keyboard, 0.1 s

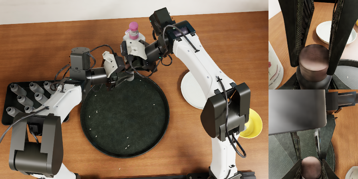R -31 694 366, -75 65 -12, -15 1 99, 23. L -36 733 365, 90 32 29, 32 -2 -95, 30. Camera 891, -2 93 37, 100 2 0

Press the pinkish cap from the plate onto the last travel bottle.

R> x23 L> x30
